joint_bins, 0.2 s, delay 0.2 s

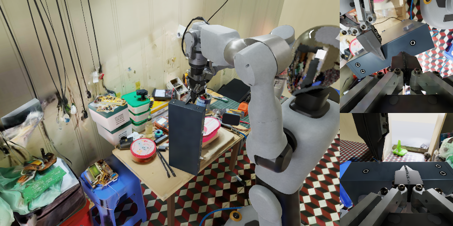R joints -121 -65 81 87 106 14 -56, 423 160 426, -27 92 -27, 96 29 3, 1. L joints 71 74 -57 -97 -75 19 78, 387 154 450, 3 0 -100, -99 11 -3, 3. Camera -186 832 1023, 59 -55 -59, -68 -73 0

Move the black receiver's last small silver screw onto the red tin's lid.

128 127 128 126 129 127 126 5 136 125 131 139 133 119 127 0
